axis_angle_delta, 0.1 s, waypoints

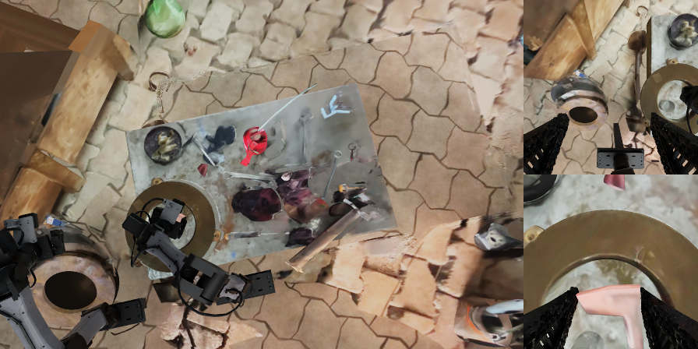R 294 -44 53, 43 -27 -86, -60 -80 -4, 71. L 277 281 306, 45 2 -89, 1 -100 -2, 94. Camera 117 -317 1457, 18 -4 -98, -21 -98 0

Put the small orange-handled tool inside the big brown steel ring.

right position: -0.7 0.2 -2.6; rotation: -0.80 -0.04 -0.61 4.9; gripper: 3.1
left position: 0.0 0.0 0.0; gripper: 9.4
